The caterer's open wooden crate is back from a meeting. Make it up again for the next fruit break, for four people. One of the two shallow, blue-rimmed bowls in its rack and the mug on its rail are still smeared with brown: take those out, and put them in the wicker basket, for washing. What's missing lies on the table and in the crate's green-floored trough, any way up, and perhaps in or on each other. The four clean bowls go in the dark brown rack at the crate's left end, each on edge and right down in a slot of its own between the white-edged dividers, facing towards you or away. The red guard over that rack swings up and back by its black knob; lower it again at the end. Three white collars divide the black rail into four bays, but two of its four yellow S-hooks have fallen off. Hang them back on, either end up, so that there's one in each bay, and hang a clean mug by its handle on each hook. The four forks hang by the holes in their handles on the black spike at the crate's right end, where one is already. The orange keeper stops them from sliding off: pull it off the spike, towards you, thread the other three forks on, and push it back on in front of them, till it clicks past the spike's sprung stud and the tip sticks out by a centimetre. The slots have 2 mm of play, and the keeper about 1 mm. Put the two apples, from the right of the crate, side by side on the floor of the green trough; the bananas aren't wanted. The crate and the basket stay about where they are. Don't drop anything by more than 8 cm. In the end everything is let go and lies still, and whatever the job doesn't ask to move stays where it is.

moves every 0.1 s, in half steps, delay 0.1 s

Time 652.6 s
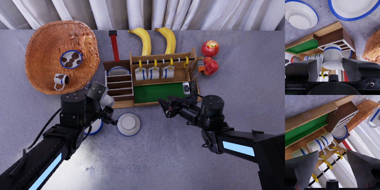C566 R519672324430537561432439459055 L476670321543562566417498556044

R498506496 L610500528550570482490
R498504496 L608498530552568482490
R498504496 L608496530554568480490
R500504498 L602498524554566482490
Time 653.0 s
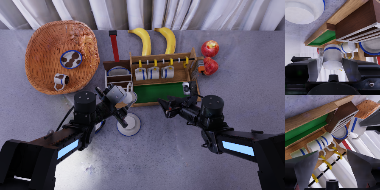C566 R519672324430537561433439459055 L495674327574538555445486583044

L597500517551564484490
L575496510541552489490
L556496504533540492490
L528494500518524495490
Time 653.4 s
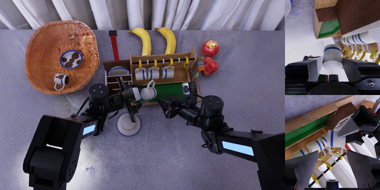C566 R518672324430537561433438459055 L510675330591520536472468590044

L510498495508512497490
L502496494504506498490
L500496496
L500496496
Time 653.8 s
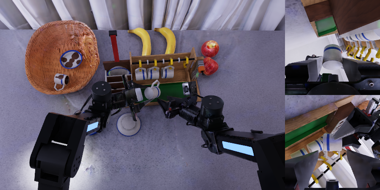C566 R518672324430537561433438459055 L511675330593518533475465590044

L500498496
hold
hold
hold
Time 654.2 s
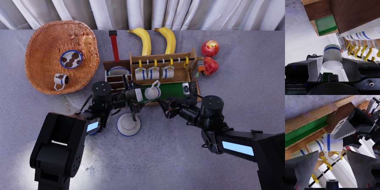C566 R519672324430537561433438459055 L511675330593518532476464590044

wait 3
R487504509
R474508520500500496500
R472508524
R478506522
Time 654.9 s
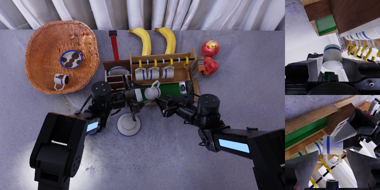C566 R515673327429538560432439458055 L511675330593517532476464590044

R485510519
R485508517
R489504511
R495500508
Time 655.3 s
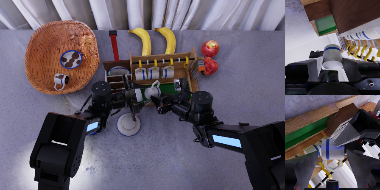C566 R512675329430538560432440459055 L511675330593517532476464590044

R498498506500502500460
R500498506500502500460
R500498506500502500460
R500498504500502500460
